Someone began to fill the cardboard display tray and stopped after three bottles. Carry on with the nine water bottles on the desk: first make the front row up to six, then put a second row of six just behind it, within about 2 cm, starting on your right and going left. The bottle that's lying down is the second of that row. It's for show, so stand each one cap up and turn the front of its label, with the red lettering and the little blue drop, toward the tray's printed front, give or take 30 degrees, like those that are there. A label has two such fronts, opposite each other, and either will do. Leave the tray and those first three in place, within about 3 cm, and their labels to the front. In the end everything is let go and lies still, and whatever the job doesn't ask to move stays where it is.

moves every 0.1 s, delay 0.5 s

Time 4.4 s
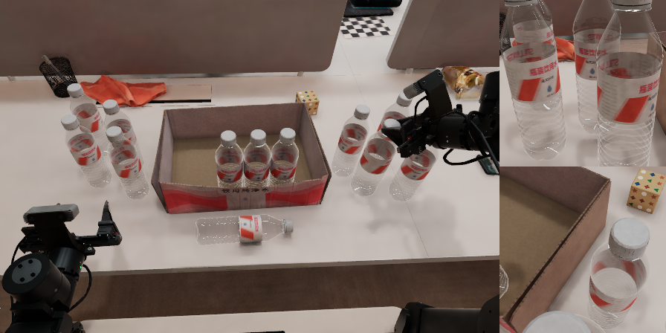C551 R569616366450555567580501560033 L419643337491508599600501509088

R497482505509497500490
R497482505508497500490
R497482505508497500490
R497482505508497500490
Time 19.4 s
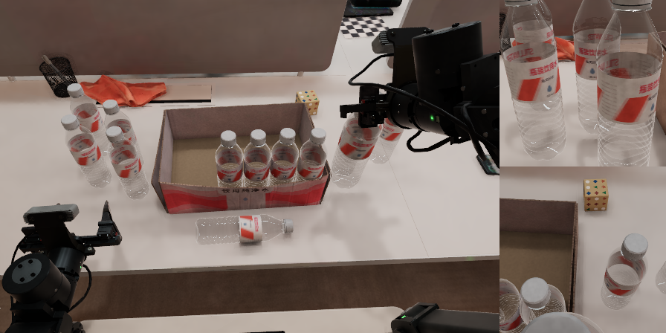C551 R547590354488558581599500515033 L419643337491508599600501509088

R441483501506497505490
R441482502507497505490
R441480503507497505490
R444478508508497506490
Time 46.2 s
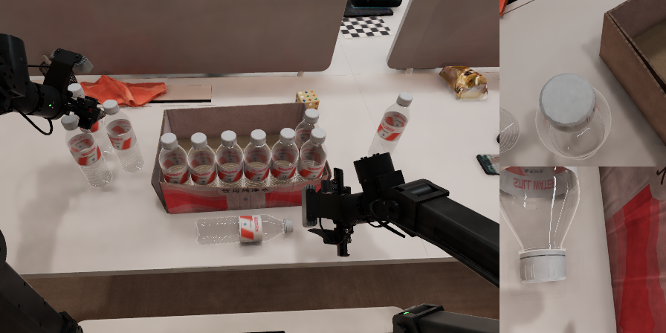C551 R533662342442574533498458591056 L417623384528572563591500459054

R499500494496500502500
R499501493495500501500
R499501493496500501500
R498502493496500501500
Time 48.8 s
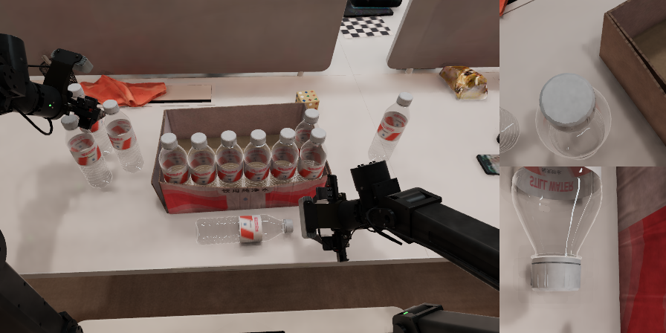C551 R532663341440574532493456589056 L417623384528572563591500459054

R486520503
R484522506500501498500
R484521507500501499492
R486519507499501500493
R489515506499501500491
R492511504499501500494
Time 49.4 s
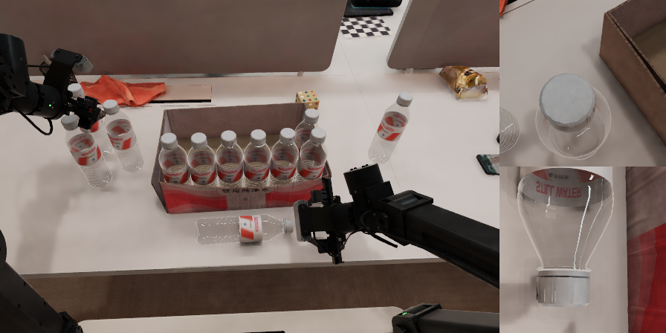C551 R529667341440574531492456589056 L417623384528572563591500459054

R496506501499501500480
R498503499499501500483
R499502498499500500491
R500502498499500500495
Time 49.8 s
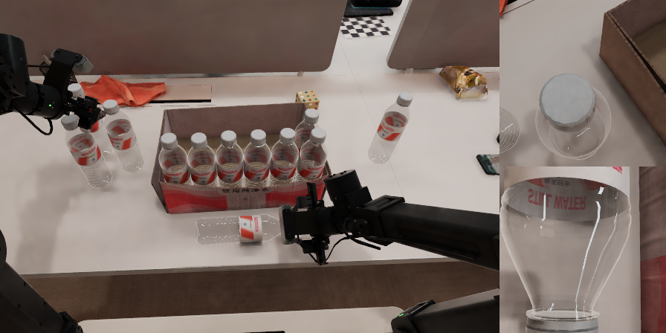C551 R523675344442575531491456589047 L417623384528572563591500459054

R500502498499500500495
R500502497499500500495
R497494500500499502505
R493486502502497503500
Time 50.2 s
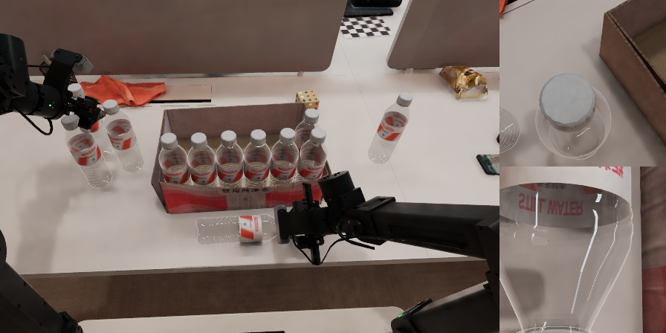C551 R522676345442575532491455589033 L417623384528572563591500459054

R490473499500496503500
R488461496499494503500
R483455488492497504500
R480454482485501504500
R478459480482506505500
R479465480481509506500
R479471483481512506500
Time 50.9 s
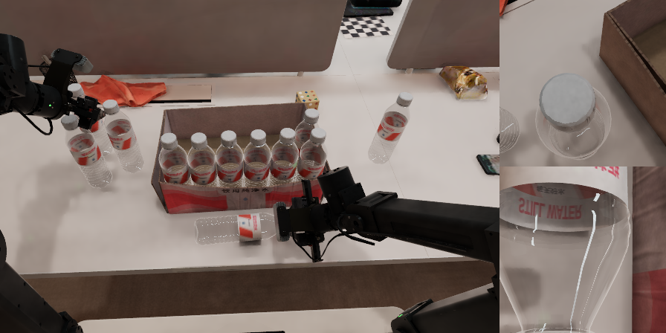C551 R521672345442575531489456589033 L417623384528572563591500459054

R478472485482513506500
R476472488483514506500
R474471491484514507500
R466467496487514507500
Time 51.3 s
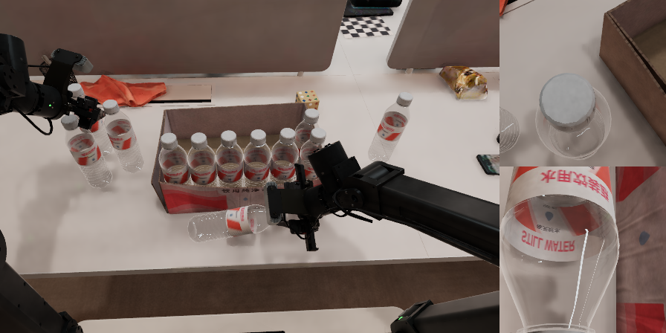C551 R514655340442579520495472596033 L417623384528572563591500459054

R459464500490513507500
R452465505494508507500
R451467510498504506500
R448472512500501506500
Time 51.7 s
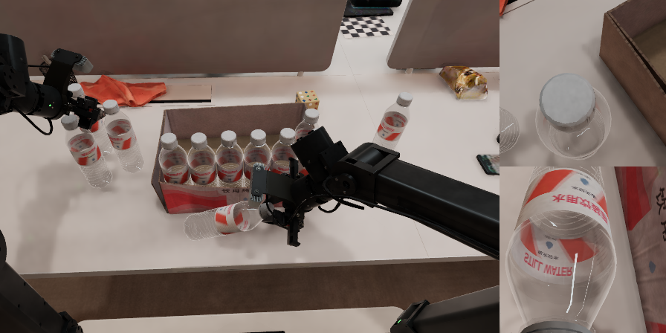C551 R508647337441579516511488599033 L417623384528572563591500459054

R446476512501500506500
R450484511500500504500
R456491510
R465496508499501501500
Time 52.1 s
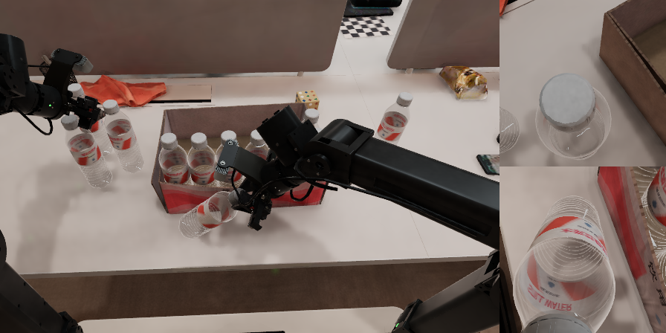C551 R492636338440578516524499597032 L417623384528572563591500459054

R472500505
R481501503
R486502501499500499500
R496501499
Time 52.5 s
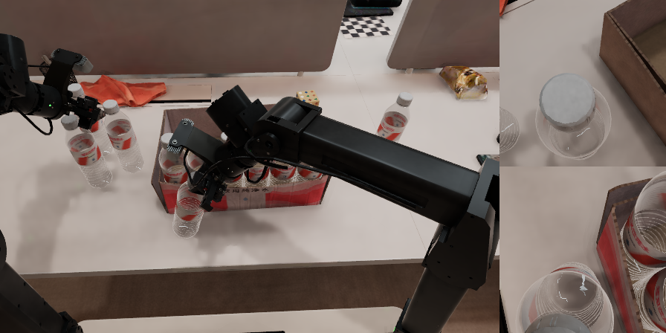C551 R473631343437576516525499597032 L417623384528572563591500459054

R504500496
R505500496
R504500497
R504500497
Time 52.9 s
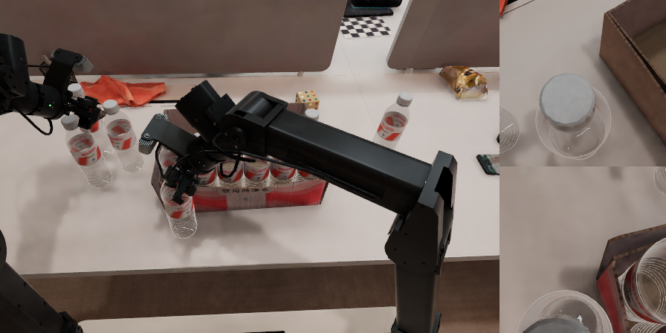C551 R462631346437576517525500597032 L417623384528572563591500459054

R503500497
R503500497
R504500497
R504500497
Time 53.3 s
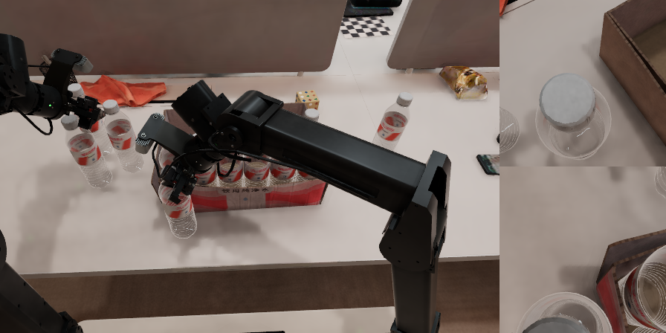C551 R462631346437576517525499597032 L417623384528572563591500459054

R503500497
R503500497
R504500497
R503500496
R503500497
R503500497
R503500497
R503500497
R504500497
R503501497
R503501497
R503500497
R503500497
R503501497
R503501497
R502501497
R502500497
R502500497
R502501497499500499490
R502501497
R502500498
R502500497
R502501497
R499491498500500502490
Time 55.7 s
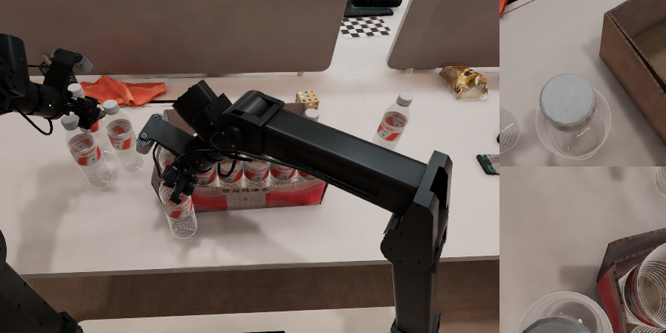C551 R462631346437576517525500597032 L417623384528572563591500459054

R497482498501499505490
R496475498502499506490
R493468499503499508490
R493462500503499509490
R492458501504499509490
R496461500503500508490
R500466498502500507490
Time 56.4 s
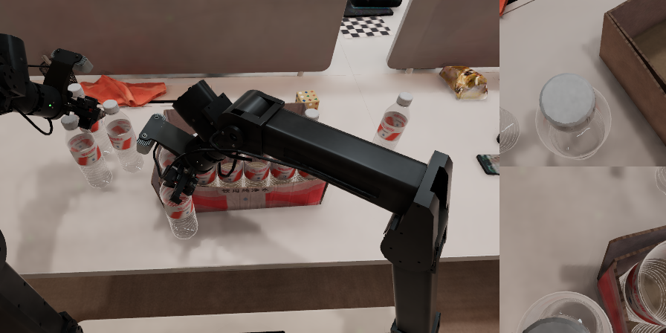C551 R463631346438577516525500597032 L417623384528572563591500459054

R505469498502502506490
R508467499503503506490
R513462501504504507490
R516461502504505508490
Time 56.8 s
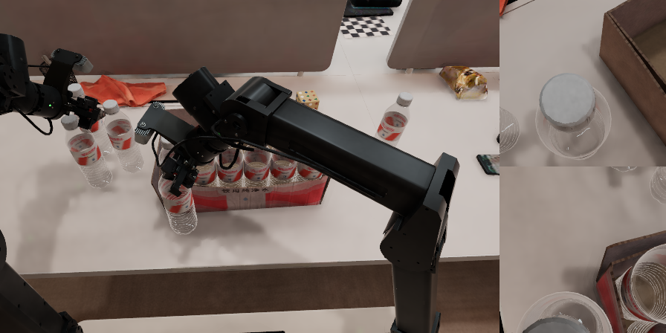C551 R463624346437575517526500597032 L417623384528572563591500459054

R523462502504507507490
R527465502503508507490
R535467501503510506490
R540468502503511505490
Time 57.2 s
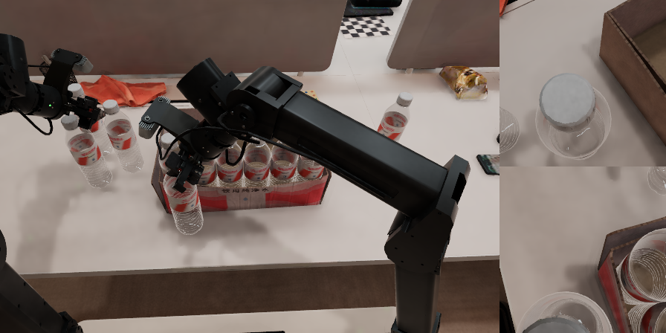C551 R467620344438577517528501596032 L417623384528572563591500459054

R548466503503513505490
R553465504503515504490
R557466506503516504490
R558468508503515504490
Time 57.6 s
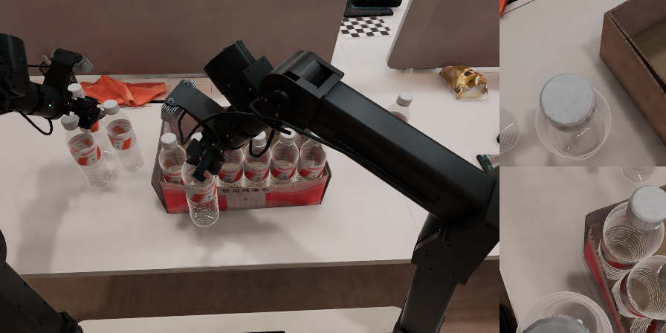C551 R480611344440576525539501592032 L417623384528572563591500459054

R557469511503515503490
R557470512503514502490
R556471515504514503490
R556473517504513503490
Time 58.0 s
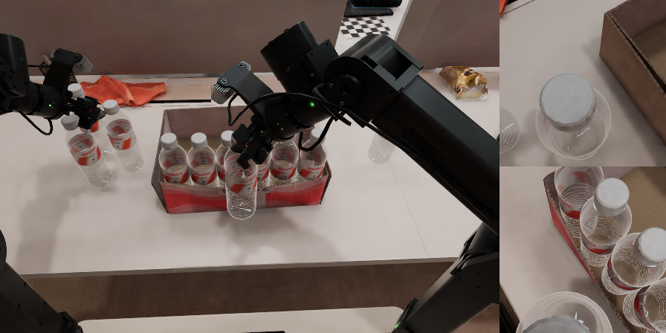C551 R499604344445577534553500585032 L417623384528572563591500459054

R553477523504512502490
R551481528504511502490
R544487539504511502490
R539489546506510503490
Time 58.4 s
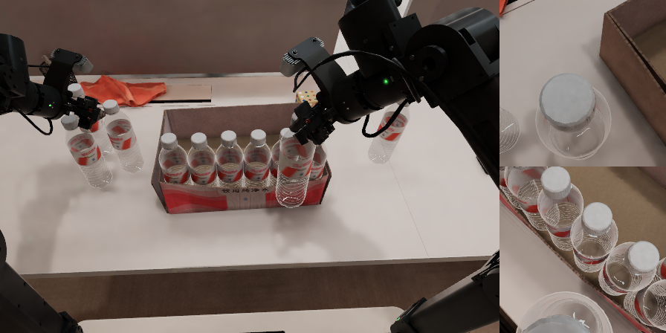C551 R524596348455578544570500571032 L417623384528572563591500459054

R525488556510509505490
R515485563514508507490
R501479567519507508490
R494475567521508508490
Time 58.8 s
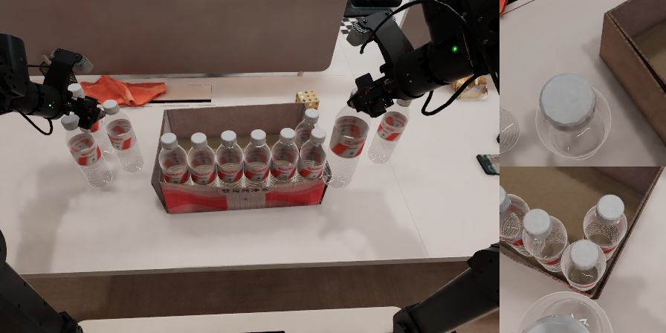C551 R550591359468579552585500553032 L417623384528572563591500459054

R482472557521506508490
R474471548520505507490
R459471536518502507490
R448472529517500507490
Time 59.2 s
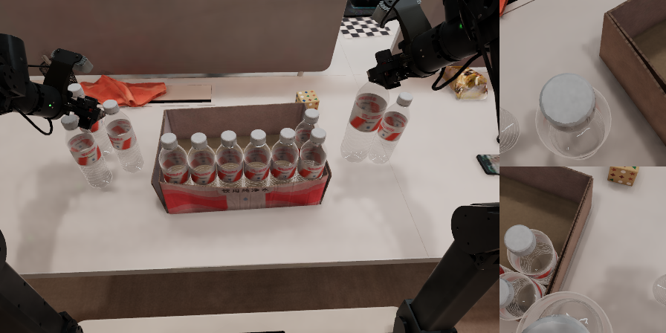C551 R559593380473575561591500541032 L417623384528572563591500459054

R439478517514499506490
R436483509511498505490
R441496502506499503490
R447508499502499502490
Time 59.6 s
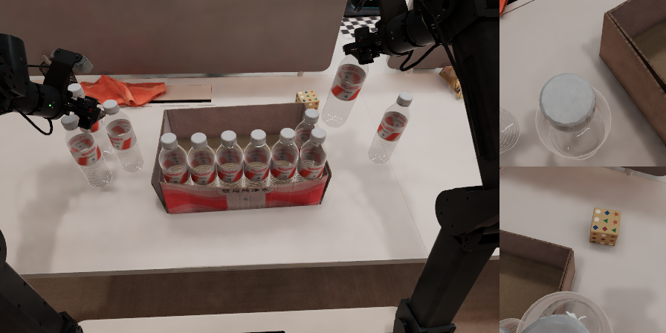C551 R552591395474566571594500535032 L417623384528572563591500459054

R461514499501501501490
R471517499500501501490
R486517502501502501490
R495516505503502501490
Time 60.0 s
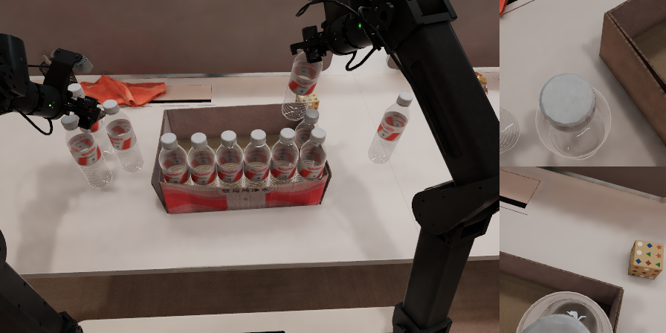C551 R529594398470563572592500538032 L417623384528572563591500459054

R503507505504502500490
R506495503506502500490
R507488503507502501490
R508488502507501501490
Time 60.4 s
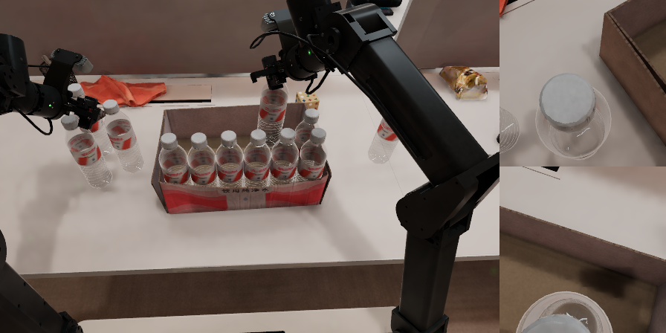C551 R514611392472573562591501541032 L417623384528572564591500459054

R507488502508501502490
R507488502508501502490
R503489505509501503490
R502494506508501502490
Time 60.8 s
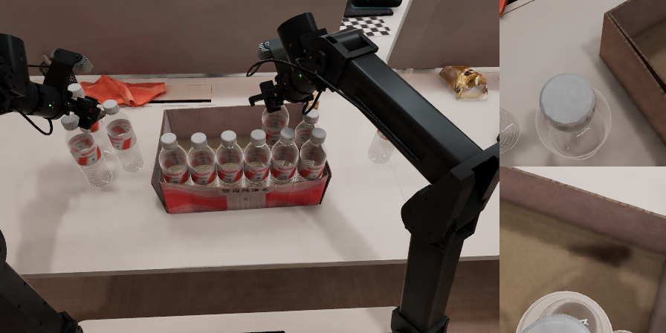C551 R516621390476578558592499540032 L417623384528572564591500459054

R501498507507501502490
R501498508506501502490
R501499505504501502490
R502502502502501501490
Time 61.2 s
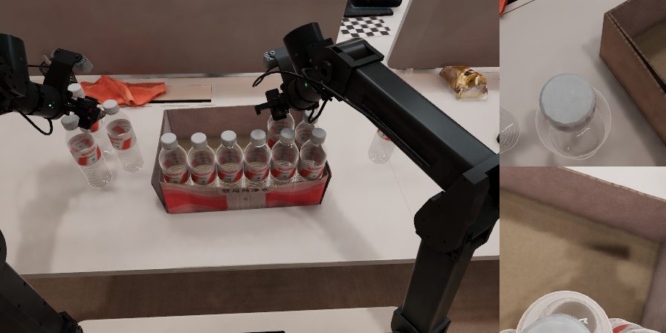C551 R519624388477578558592498540032 L417623384528572564591500459054

R502504500501501501490
R502508499500500501490
R502504501
R501500502501501500490
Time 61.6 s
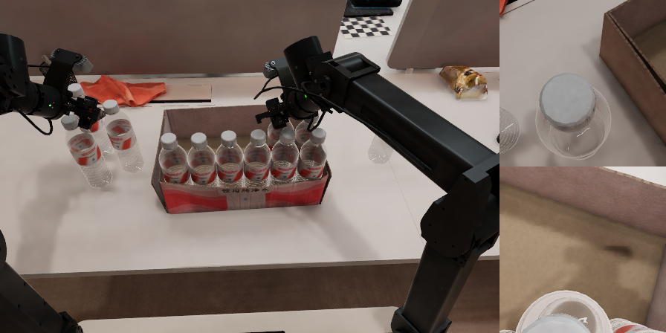C551 R519629388476578558592498540032 L417623384528572564591500459054

hold
R501501502
hold
hold
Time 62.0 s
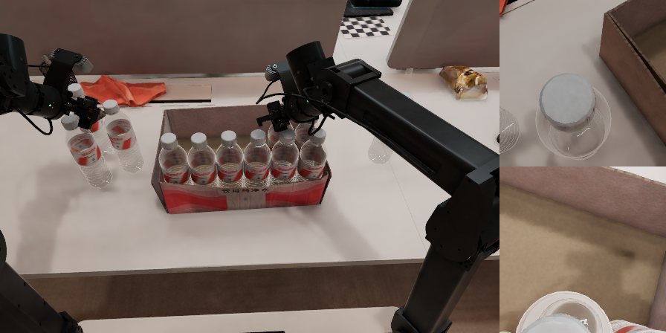C551 R519630388475577559592499540032 L417623384528572564591500459054

R500501501500500499519
R500501501500500499519
R500500501500500500512
hold
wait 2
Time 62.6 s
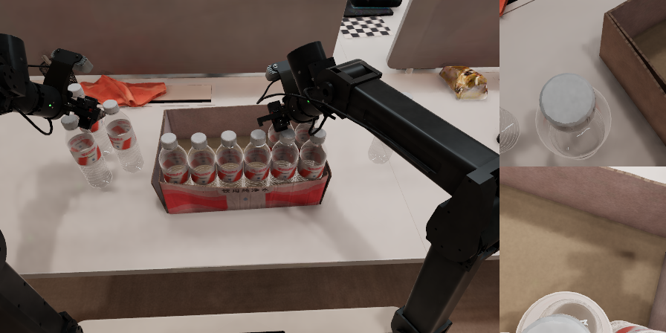C551 R520630388476577559592499540037 L417623384528572564591500459054

hold
R501488496
R502476492500501501500
R513471489500506502500
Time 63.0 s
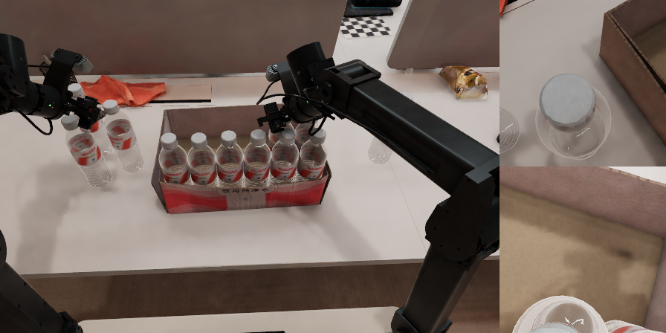C551 R520631388476577559592498539049 L417623384528572564591500459054

R523470487500512502500
R546478495500521501500
R564486502501528500500
R576496507502533500505
R578502509502533500505
R576505511502533500505
